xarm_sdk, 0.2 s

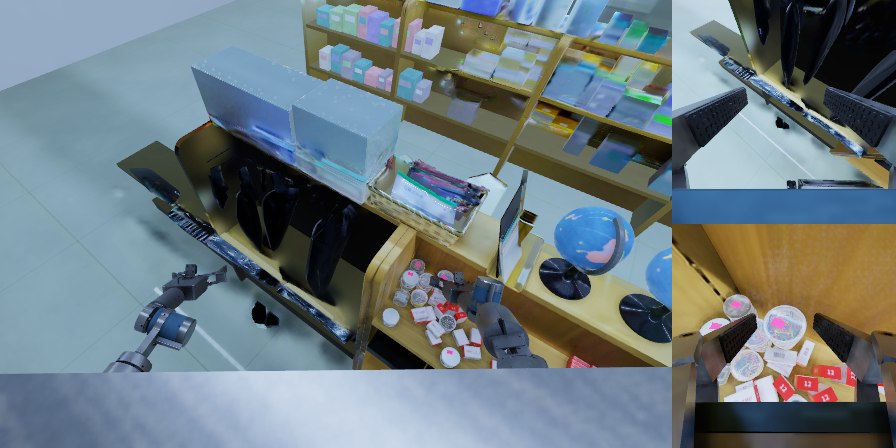R 579 -383 118, 69 -12 -72, -17 -99 -1, 75. L 569 399 210, 73 1 -68, 2 -100 0, 92. Base. Camera 51 -3 1103, 61 0 -79, -1 -100 -1
right.set_servo_cartesian([579.1, -382.7, 118.3, -179.5, -44.2, -10.3])
right.set_gripper_position(682)
left.set_servo_cartesian([569.2, 399.1, 209.9, 179.7, -47.0, 1.3])
left.set_gripper_position(837)
base.move(0.0, 0.0, 0.0)

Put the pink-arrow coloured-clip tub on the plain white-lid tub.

right.set_servo_cartesian([581.4, -382.1, 110.8, -179.4, -44.3, -10.7])
right.set_gripper_position(690)
base.move(-0.2, 0.1, 0.0)
